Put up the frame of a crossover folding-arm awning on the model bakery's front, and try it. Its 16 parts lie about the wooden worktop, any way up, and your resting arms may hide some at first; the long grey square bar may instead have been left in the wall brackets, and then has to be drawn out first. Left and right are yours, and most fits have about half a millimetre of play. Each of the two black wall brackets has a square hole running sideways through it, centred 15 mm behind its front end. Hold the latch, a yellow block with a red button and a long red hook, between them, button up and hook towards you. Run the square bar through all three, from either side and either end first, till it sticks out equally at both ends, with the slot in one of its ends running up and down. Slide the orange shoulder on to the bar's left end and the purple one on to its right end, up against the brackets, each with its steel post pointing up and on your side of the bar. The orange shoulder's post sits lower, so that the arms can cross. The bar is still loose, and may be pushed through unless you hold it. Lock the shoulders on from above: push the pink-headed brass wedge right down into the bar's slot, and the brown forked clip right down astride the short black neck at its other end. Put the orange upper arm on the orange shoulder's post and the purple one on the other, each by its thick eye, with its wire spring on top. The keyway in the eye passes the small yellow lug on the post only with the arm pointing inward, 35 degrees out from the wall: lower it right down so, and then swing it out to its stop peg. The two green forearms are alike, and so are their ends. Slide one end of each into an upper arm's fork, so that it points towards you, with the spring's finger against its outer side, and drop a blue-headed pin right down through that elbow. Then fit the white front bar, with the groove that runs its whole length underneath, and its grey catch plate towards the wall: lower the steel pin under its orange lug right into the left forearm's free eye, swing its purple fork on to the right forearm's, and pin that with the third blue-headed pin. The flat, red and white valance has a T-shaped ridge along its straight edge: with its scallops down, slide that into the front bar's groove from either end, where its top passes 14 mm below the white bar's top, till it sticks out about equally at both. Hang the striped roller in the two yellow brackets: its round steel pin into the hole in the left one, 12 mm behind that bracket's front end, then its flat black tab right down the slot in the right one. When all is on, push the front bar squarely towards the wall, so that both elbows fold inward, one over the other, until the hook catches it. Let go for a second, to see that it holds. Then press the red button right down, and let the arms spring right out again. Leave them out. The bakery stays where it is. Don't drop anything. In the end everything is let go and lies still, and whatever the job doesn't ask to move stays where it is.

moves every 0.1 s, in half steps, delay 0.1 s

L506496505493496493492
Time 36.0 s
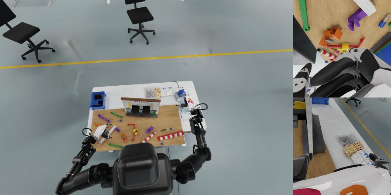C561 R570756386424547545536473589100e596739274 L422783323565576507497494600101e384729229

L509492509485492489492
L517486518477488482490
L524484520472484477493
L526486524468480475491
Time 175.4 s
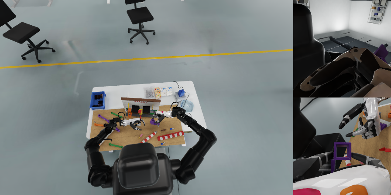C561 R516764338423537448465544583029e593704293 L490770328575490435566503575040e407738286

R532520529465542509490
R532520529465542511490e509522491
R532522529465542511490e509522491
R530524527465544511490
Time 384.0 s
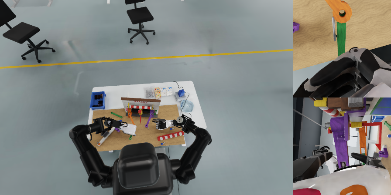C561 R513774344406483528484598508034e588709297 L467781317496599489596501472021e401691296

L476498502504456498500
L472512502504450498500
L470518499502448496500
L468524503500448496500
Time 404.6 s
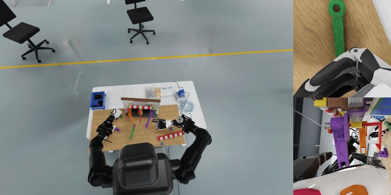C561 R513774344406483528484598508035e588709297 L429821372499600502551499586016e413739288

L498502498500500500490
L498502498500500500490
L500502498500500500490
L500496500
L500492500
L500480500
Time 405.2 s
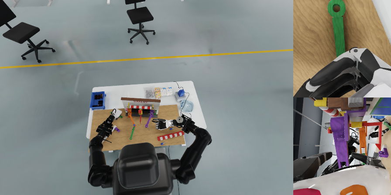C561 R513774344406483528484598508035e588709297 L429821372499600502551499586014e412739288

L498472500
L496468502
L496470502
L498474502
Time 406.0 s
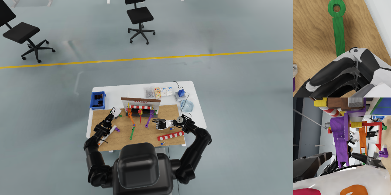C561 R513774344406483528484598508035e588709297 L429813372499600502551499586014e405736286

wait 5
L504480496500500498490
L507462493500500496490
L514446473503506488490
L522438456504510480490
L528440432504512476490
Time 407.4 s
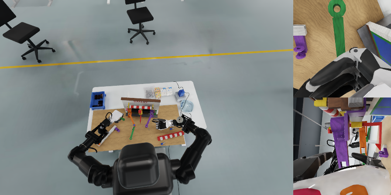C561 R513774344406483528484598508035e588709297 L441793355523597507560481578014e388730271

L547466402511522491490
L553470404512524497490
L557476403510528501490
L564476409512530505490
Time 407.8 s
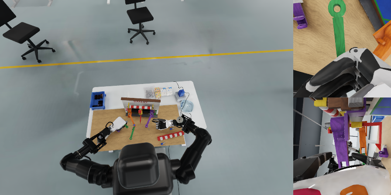C561 R513774344406483528484598508035e588709297 L453784334531594511572469562014e381725260

L566478411511530509490
L576480414509530515490
L579482419510532519490
L593480428510534519490
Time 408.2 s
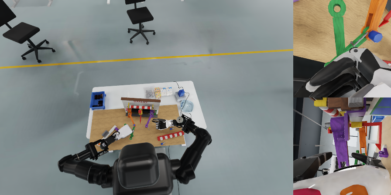C561 R513774344406483528484598508035e588709297 L467780316524596511587474542014e381724260

L598482436508534521490e539524578
L603482451508534519490e558526599
L601478471510532519490
L592484482507526515490
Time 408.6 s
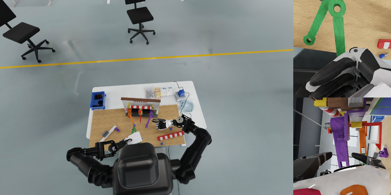C561 R513774344406483528484598508035e588709297 L484779304508599512597489521014e389729273

L585486491503522510490
L560492507501512506491e562488572
L545490516502508502491e545472560
L522490522506504501491
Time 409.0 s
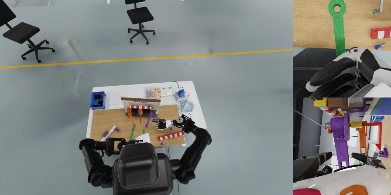C561 R513774344406483528484598508035e588709297 L498778302502599511600497509014e402732286

L511494509
hold
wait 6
L502500502
L504500502
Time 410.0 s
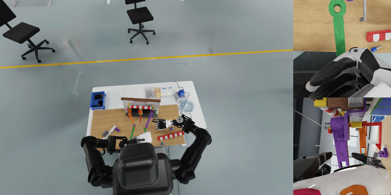C561 R513774344406483528484598508035e588709297 L500777304502599513600497508014e405730290

L504500502
L504498504e508476521
L503498506e508470525
L503494514
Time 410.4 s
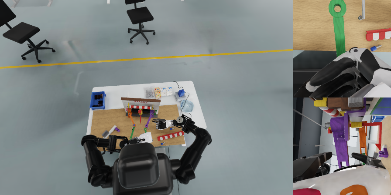C561 R513774344406483528484598508035e588709297 L501777304503599512600496508014e405728292

L501498510
L501500506
L504500504
L504500504e509484513
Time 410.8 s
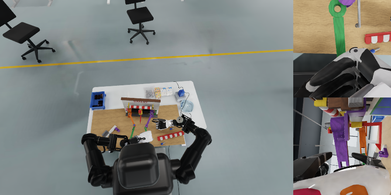C561 R513774344406483528484598508035e588709297 L501777306502599513600497508014e406726294

L504500504e509482515
L503498510
L501498506
hold
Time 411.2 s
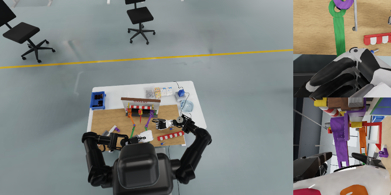C561 R513774344406483528484598508035e588709297 L502777307502599513600497508014e407724295

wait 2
L502500502
L503498506
L503498508
L503498508
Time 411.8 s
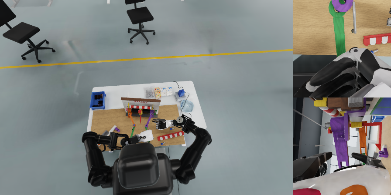C561 R513774344406483528484598508035e588709297 L502776308502599513600497508014e407723296

L505500508
L505500506
L504498504e507488509
L503498506e507488509
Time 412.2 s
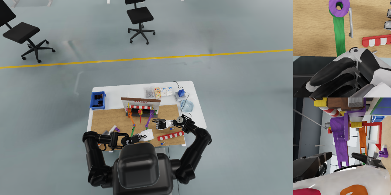C561 R513774344406483528484598508035e588709297 L503776309502599513600497508014e408723296

L501498506
hold
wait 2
R506496499506496495500 L500500500500500502514
R512494499511490489500 L500500500500500502507
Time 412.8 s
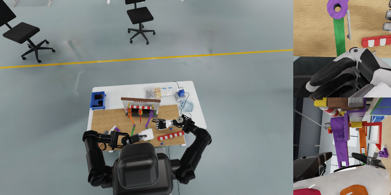C561 R513774344405483527485599508035e588709297 L503776310502599513600497508014e409722297

R522500500520484482500 L500500500500500500511
R528508498526480476500 L500500500500500500509
R534514499531478473500 L500500500500500500510
R534518497533474469500e490462505 L498502500500500500508
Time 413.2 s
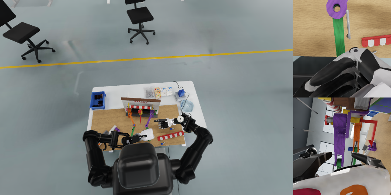C561 R517776343401493515496598520035e589705297 L504776310502599513600497508018e409721297

R536522497535474469500e487462507 L498492500500500500505
R532520499535472469500 L498484498
R533522495533474469500 L498466496
R534524497535474469500 L498454496
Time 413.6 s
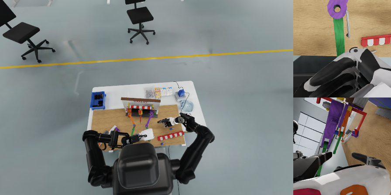C561 R526782342402518494513587547035e587698298 L504773310502599513600497508022e409721297

R537524495533474469496 L498470500
R535524495533474469500 L498492500
R535526495533474469500
R535526495533474469500
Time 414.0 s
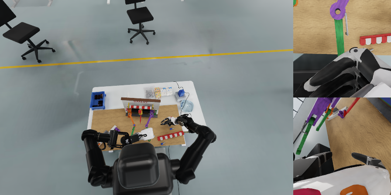C561 R534788341412544483520568571035e587694297 L503769309502599513600497508022e408719298

R535526493533472469500
R533528493533472469500
R535530493533474469500e504504496
R533530491533474471500e504508500
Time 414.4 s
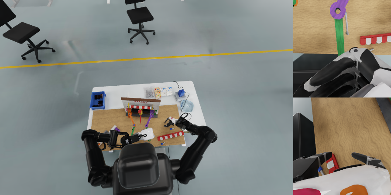C561 R542795340429568482517542589035e587693297 L503769309502599513600497508022e408719298

R535532489531474471500
R535534489531474469500
R531536489531474469500
R533540485531472469500
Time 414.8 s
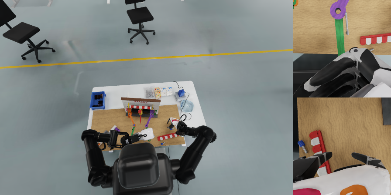C561 R550801340450586490506514599035e586695298 L503769309502599513600497508022e408719298

R531540485529474470500e512550499
R529540485527476470500e551570470
R533536487522484476500
R537536489520488480500
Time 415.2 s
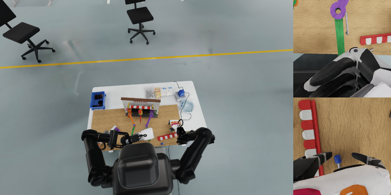C561 R556808339471596503486493599035e588705297 L503769309502599513600497508022e408719298

R527534490515490485500e527554472
R521534490509494489500
R513522491503498494500
R502508496 Le500510496
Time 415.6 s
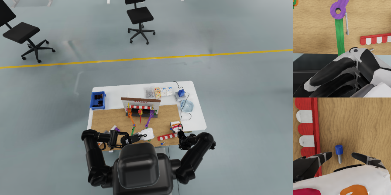C561 R561814338481598511478485596035e593714293 L503769309502599513600497508022e408719298

Le500510496
hold
hold
hold
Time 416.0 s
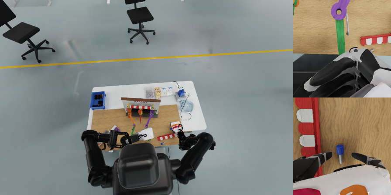C561 R561814338481598511478485596035e593714293 L503769309502599513600497508022e408719298

hold
hold
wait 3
R500514500
R500528500
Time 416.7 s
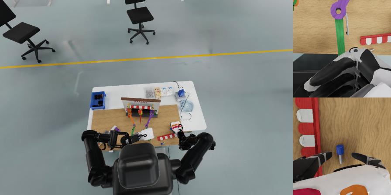C561 R561815338481598511478485596035e593715292 L503769309502599513600497508022e408720298

R500536496500502500500e506542482
R498536496e508542479
R505532492
R503522494
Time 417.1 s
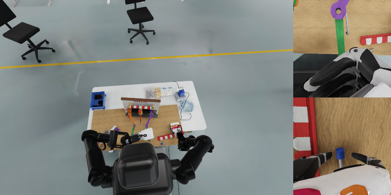C561 R561821338481597512478484596035e594722290 L503769309502599513600497508022e408720298

R500512498500500500491
R500508500500500500491e514518477
R500504500500500500490e514514477
R510504495498504500494
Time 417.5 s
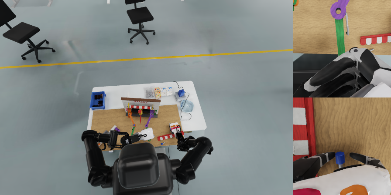C561 R560823338480597512478484596024e594725288 L503769309502599513600497508022e408720298

R506502497
R504500500
hold
hold
R502500500500500498483
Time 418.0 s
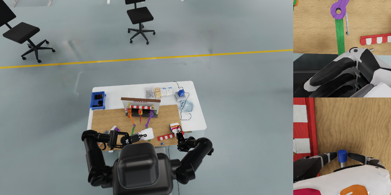C561 R561823338481597512479484596019e595726287 L503769309502599513600497508022e408720298

R500500500500500500483
R498500498500498500490
R500500500500500500490
R500500500500500500490
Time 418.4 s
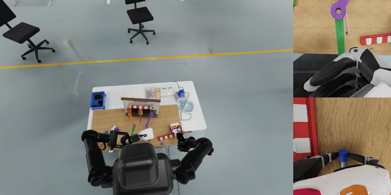C561 R561824338481597512479484596014e595726287 L503769309502599513600497508022e408720298

R500494500
R500490500
R502480500
R502474500e524492474
R502466502e529492468
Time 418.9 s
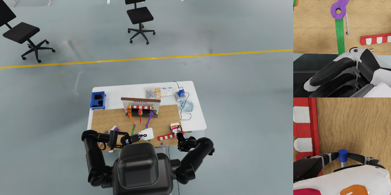C561 R560821338481597512478484596014e596724286 L503769309502599513600497508022e408720298

R506468497
R504480498
R502492502
hold
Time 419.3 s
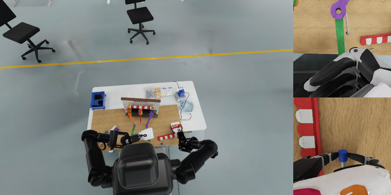C561 R561816338481598511479485596014e600721282 L503769309502599513600497508022e408720297

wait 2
R496480500500500502490 L486490503
R490462499500500504490 L473482508
R476442500497498516490 L446486517
R462430497494498526490e527466468 L426490522
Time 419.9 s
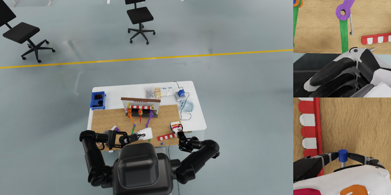C561 R559811337477597510479485597014e602718281 L500767309503599512600497507022e404717295

R448420497493498534490e527466464 L403498530
R437422488489496539490 L391502533
R431422488488494543490 L385506534502494502500
R426418494490496545490 L383508534500494504500
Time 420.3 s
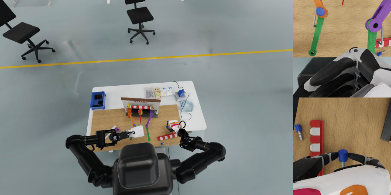C561 R546795335452588502480487597014e606711276 L483766313504599513600496505022e389708285

R424424491488496547490 L381510534500494504500
R421426489488494549490 L383508534502494502500
R421428489488494547490 L389510528500494502500
R419430489488494547490 L397510527500494502500
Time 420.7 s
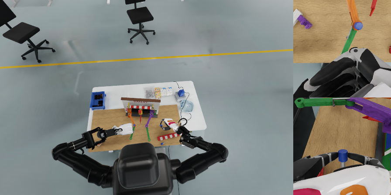C561 R529779333425565493481489598014e607709274 L462767319503599513600496506022e380700271

R417436487488494549490 L414508523
R417440487486494549490 L426508520
R423452487486494545490 L444506515
R429460490488496541490e483554513 L455504512
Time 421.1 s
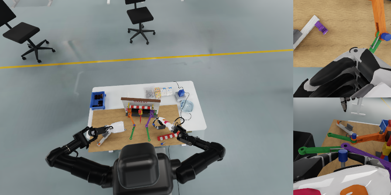C561 R514767331409538485481491598014e606712276 L448768322503599513600496507022e377697265

R441478491489496535490e481556510 L475502506
R451492492491496529490 L488502503
R468512497494498518490 L496500502
R482522500495498512490 L496500502
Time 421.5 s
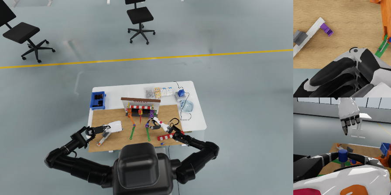C561 R501761329402511481480493598014e602723279 L442769323502599513600497507023e377696263

R492518501497500506490
R496508500
hold
hold
